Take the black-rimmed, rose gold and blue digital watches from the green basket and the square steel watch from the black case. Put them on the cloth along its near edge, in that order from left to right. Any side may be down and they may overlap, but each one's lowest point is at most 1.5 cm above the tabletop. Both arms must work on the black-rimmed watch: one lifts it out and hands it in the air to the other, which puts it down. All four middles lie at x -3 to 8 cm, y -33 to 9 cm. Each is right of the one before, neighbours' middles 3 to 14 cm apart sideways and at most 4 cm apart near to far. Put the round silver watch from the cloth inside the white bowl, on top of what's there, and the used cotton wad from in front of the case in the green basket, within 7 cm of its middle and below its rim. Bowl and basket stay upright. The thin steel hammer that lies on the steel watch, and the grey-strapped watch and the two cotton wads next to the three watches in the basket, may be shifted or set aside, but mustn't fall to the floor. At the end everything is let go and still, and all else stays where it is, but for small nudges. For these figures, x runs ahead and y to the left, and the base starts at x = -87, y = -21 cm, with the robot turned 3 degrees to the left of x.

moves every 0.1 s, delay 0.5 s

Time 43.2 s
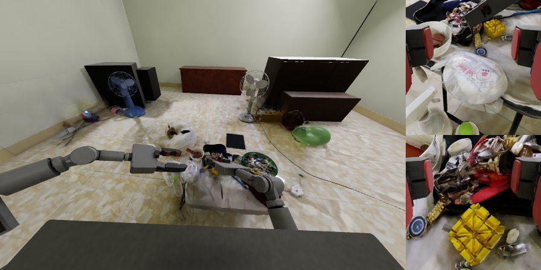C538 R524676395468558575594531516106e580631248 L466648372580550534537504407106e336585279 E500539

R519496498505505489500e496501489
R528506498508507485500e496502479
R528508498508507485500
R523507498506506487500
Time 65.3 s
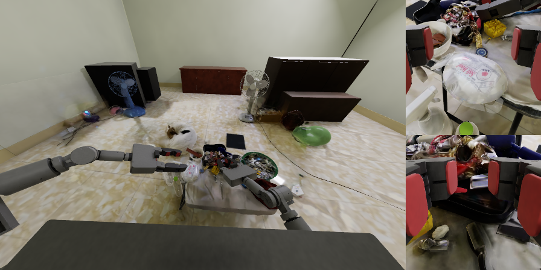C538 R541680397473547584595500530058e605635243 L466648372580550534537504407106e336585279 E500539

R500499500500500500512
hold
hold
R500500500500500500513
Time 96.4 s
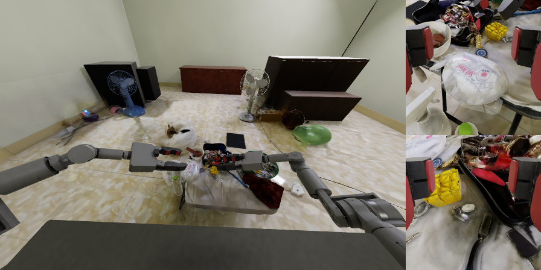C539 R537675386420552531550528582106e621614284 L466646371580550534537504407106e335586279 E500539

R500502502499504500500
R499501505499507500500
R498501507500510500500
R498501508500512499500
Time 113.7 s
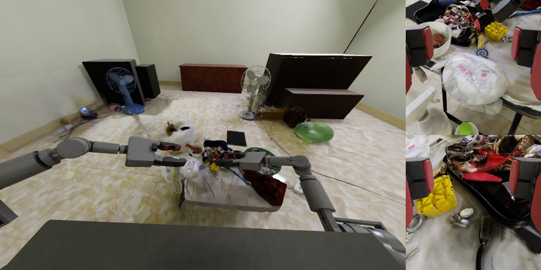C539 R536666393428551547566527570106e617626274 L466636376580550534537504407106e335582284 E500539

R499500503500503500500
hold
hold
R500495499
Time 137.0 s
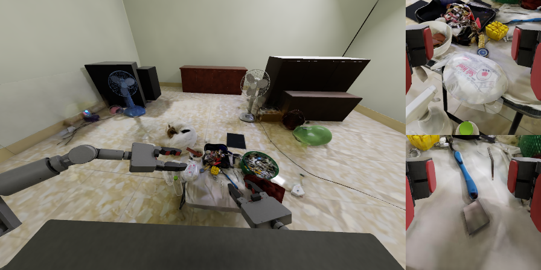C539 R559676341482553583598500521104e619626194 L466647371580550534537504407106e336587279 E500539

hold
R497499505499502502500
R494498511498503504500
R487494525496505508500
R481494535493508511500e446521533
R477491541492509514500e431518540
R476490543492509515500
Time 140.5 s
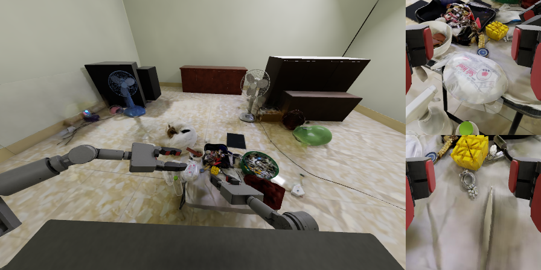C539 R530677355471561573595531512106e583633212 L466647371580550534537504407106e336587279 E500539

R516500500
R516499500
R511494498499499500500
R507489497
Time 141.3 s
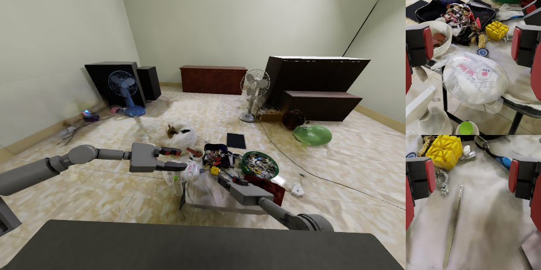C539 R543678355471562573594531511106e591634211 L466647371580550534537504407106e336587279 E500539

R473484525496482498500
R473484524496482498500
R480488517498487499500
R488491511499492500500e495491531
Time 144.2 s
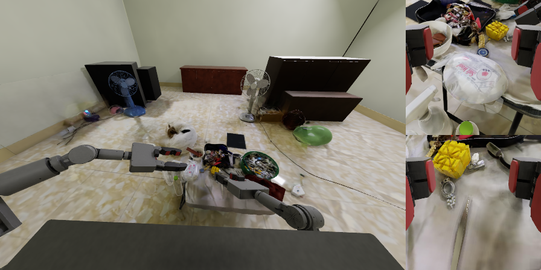C539 R539678361468562572594531515106e587635218 L466647371580550534537504407106e336587279 E500539

R479483514498485499500
R472489521496480498500
R473487523497480498500
R475487522497483499500e498482565
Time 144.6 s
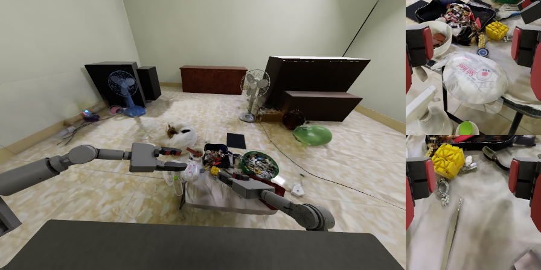C539 R542674359465562570593531519106e589635221 L466647371580550534537504407106e336587279 E500539

R483492514498488499500e495485544
R489493510499493500500
R495496505500497500500
R498498501
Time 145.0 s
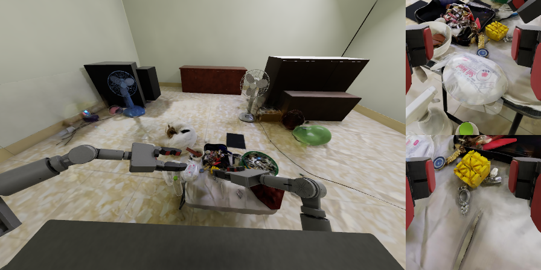C539 R533668365451566557587530539106e593635245 L466647371580550534537504407106e336587279 E500539

hold
hold
hold
hold
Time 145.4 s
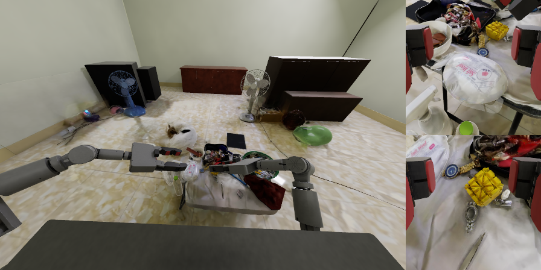C539 R528665371444568548580531551106e594630262 L466647371580550534537504407106e336587279 E500539

R497505501500498500500
R495511502500496500500
R492517502500495500500
R490521502500495500500
R493519502
R496516501
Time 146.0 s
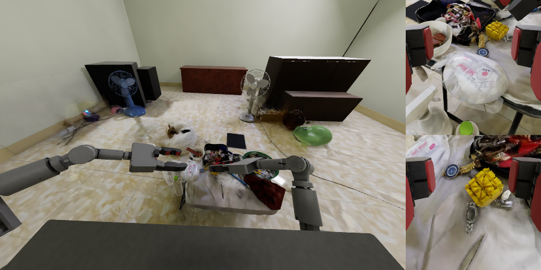C539 R527665372444568547580530552106e594630263 L466647371580550534537504407106e336587279 E500539

R500511498500498500500
R503509496500497500500
R507504496500495500500
R509501495500494500500
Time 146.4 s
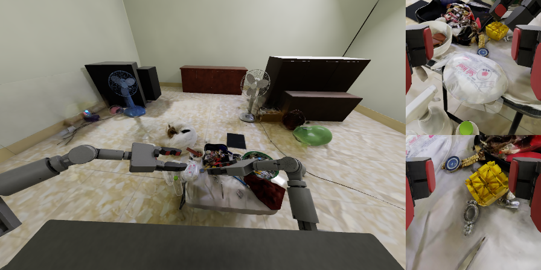C539 R524673372441568543577530557106e594630263 L466647371580550534537504407106e336587279 E500539

R511499495499495500500e506496508
R511499495500494500500e506495508
R512499494500496500500
R512499493
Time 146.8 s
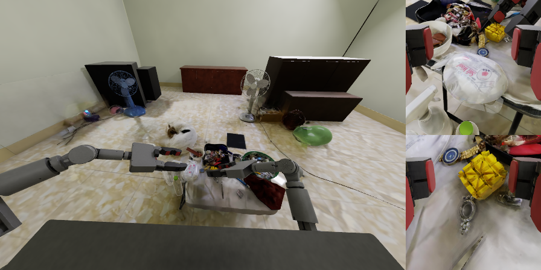C539 R523678371439568541574530560106e595630263 L466647371580550534537504407106e336587279 E500539

R509500490500502500500
R508500489500504500500
R506501486499509500500
R505501484499513500500
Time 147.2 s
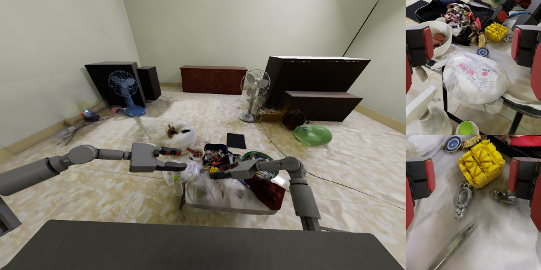C539 R527678368436568536569530566106e598629265 L466647371580550534537504407106e336587279 E500539

R504502480500513500500
R502501476500511500500
R502501474499509500500
R502501472500508500500e483502456
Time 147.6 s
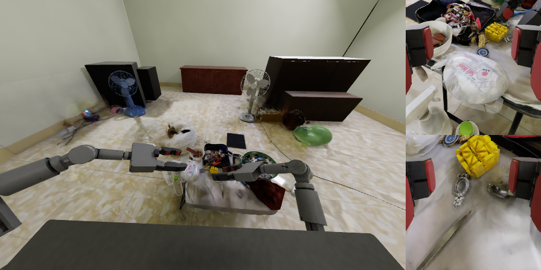C539 R532678365438568539572530563106e599631259 L466647371580550534537504407106e336587279 E500539

R502501471500507500500e482499454
R501501471499507500500
R501493484500504500500
R502484497
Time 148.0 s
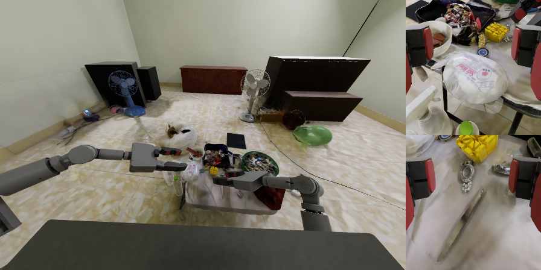C539 R533678356445568549582530549106e595636242 L466647371580550534537504407106e336587279 E500539

R506490502506496499500
R512500505512493498500
R519508504517490497500
R524511504520488497500
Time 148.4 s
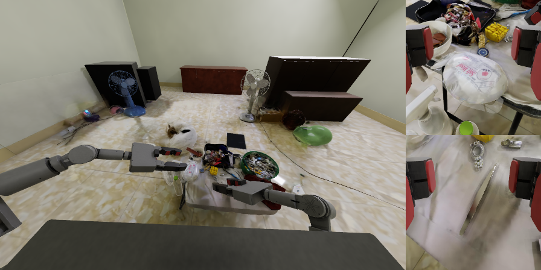C539 R533678345450568554586530541106e589636226 L466647371580550534537504407106e336587279 E500539

R524510504518489497500
R521508505516490497500e523494484
R513506503511493499500e510496493
R508501502506497500500
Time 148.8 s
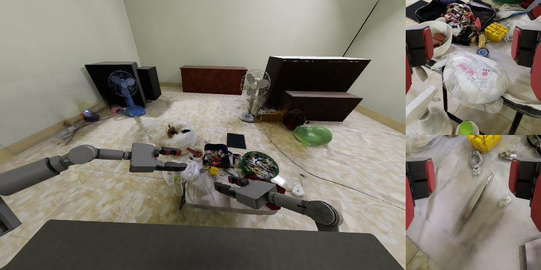C539 R536674346448562559583522551106e594635220 L466647371580550534537504407106e336587279 E500539

R503500501
hold
hold
hold
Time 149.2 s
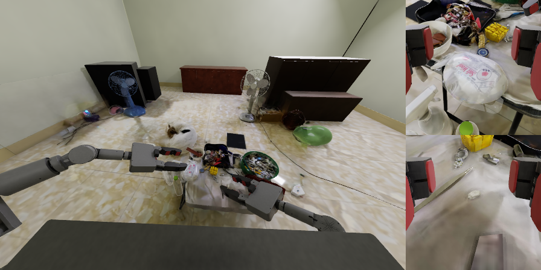C539 R545679348441550564575503566106e607633209 L466647371580550534537504407106e336587279 E500539

hold
R500501499502502501460
R499502499503504502460
R497504499503506503489
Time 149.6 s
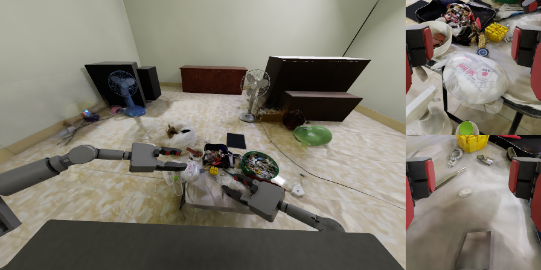C539 R547679348441548565574500567106e607633208 L466647371580550534537504407106e336587279 E500539

R496504499503507503490
R497505499503507503500
R497506499503507504500
R498507499502505503512
R498506500501503501500
R499505500500502500515
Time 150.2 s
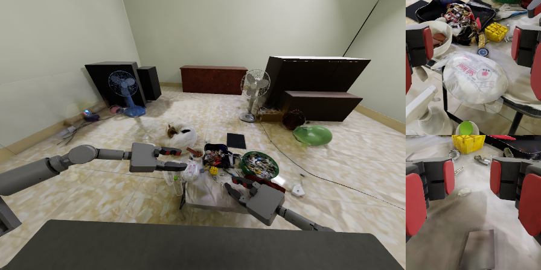C539 R547680348444543571578499563051e602631202 L466647371580550534537504407106e336587279 E500539

R500504500
R500502500500500500460
R500501500501499500474
hold
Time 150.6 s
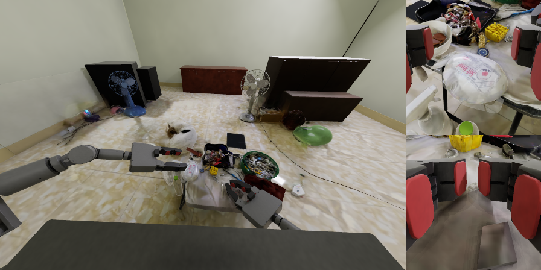C539 R545683348448538576583500556038e595628196 L466647371580550534537504407106e336587279 E500539

hold
R500500500
R500501500
R500501500
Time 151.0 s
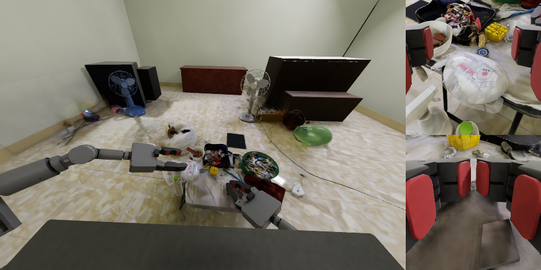C539 R545685348449538577584500555009e593628196 L466647371580550534537504407106e336587279 E500539

R499501500
R500501500
hold
R500497500
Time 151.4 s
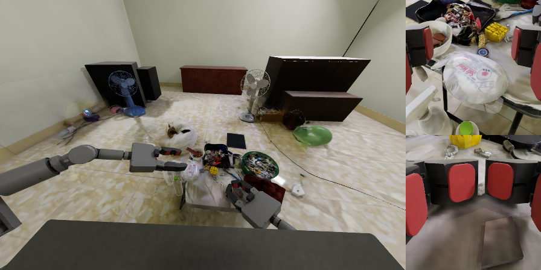C539 R545685347449538577583500555002e593628196 L466647371580550534537504407106e336587279 E500539

R500493500
R501487499
R501482499
R501482498
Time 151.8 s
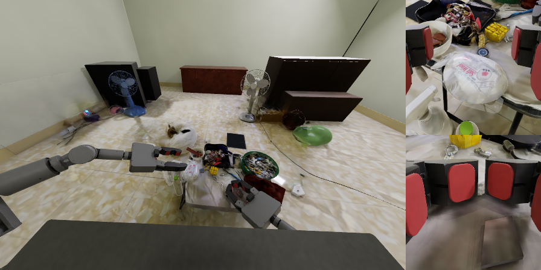C539 R545685347449538577583500556002e593628196 L466647371580550534537504407106e336587279 E500539

R501484498
R501491498e496498497
R501498499e495499499
hold
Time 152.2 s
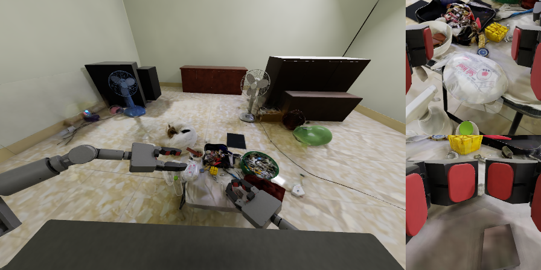C539 R545681348448537577583500555002e594628195 L466647371580550534537504407106e336587279 E500539

hold
hold
R501494503
R502488507
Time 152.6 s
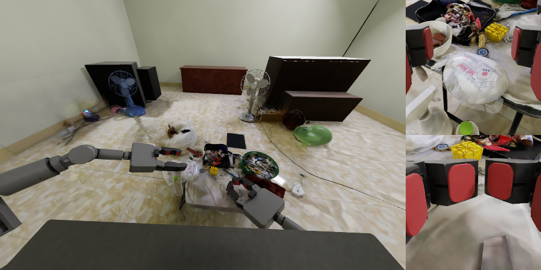C539 R545676347448537577583500556002e594627194 L466647371580550534537504407106e336587279 E500539

R505476515
R509465523
R522465531498502498499
R535469535496503497499
R547482535494504495499
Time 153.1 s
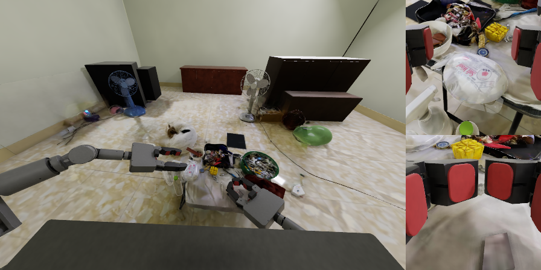C539 R545675347448538576583501556002e594628195 L466647371580550534537504407106e336587279 E500539

R552493532492505494499
R555497531492506494499
R556498531492505494499e520499558
R554501530492505494499e518495557
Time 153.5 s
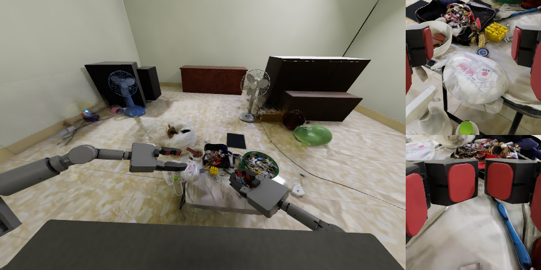C539 R551662357449540576584502555002e599632206 L466647371580550534537504407106e336587279 E500539

R550502529492506495499
R540511522495504497499
R532519517498502498499
R523528511
